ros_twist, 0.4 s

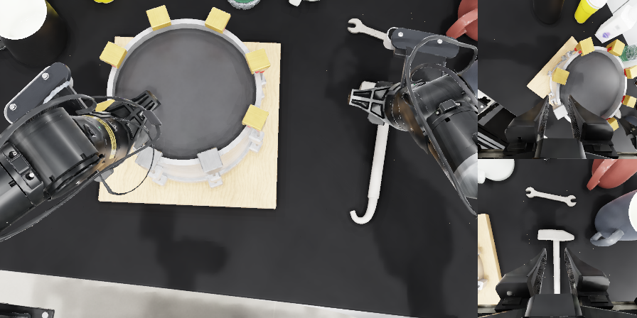R 364 -223 74, 35 -5 -94, -11 -99 2, 32. L 261 131 165, 32 -2 -95, 68 -70 24, 32. Camera 101 -26 800, 22 2 -97, 8 -100 0

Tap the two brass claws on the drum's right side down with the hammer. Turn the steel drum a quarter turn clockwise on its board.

right_twist: {linear: {x: -0.004, y: 0.001, z: -0.093}, angular: {x: -0.02, y: 0.00, z: 0.03}}
right_gripper: {position: 0.031}
left_twist: {linear: {x: 0.012, y: -0.001, z: -0.043}, angular: {x: 0.08, y: 0.07, z: 0.04}}
left_gripper: {position: 0.031}
